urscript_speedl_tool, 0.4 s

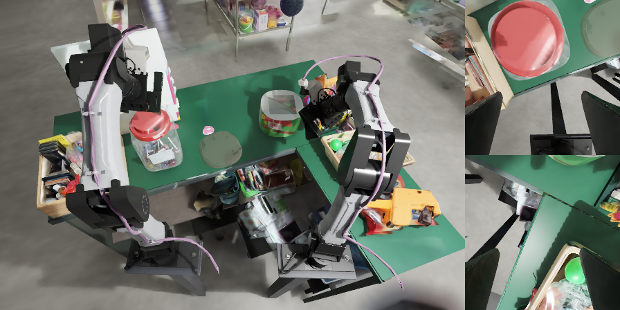R 276 678 548, -35 88 31, 72 4 69, 87. L -249 512 488, 1 81 59, 100 3 -6, 86. Camera 834, -1 84 55, 100 1 0

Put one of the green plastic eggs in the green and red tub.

speedl(in_tool([-0.059, 0.041, -0.013, -0.02, -0.19, 0.06]), a=5) # right
rq_move(0) # right
speedl(in_tool([0.000, 0.006, -0.001, 0.01, -0.01, 0.00]), a=5) # left
rq_move(0) # left
